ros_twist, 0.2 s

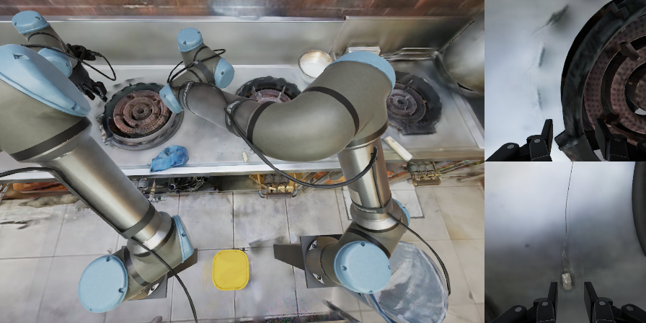R 635 111 46, 0 0 -100, 39 92 0, 32. L 662 555 71, 0 0 -100, -22 -98 0, 50. Camera 73 3 768, 37 -5 -93, -5 -100 3

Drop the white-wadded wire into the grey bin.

right_twist: {linear: {x: 0.010, y: -0.015, z: -0.095}, angular: {x: 0.00, y: 0.00, z: 0.00}}
right_gripper: {position: 0.032}
left_twist: {linear: {x: 0.000, y: 0.000, z: 0.000}, angular: {x: 0.00, y: 0.00, z: 0.00}}
left_gripper: {position: 0.050}
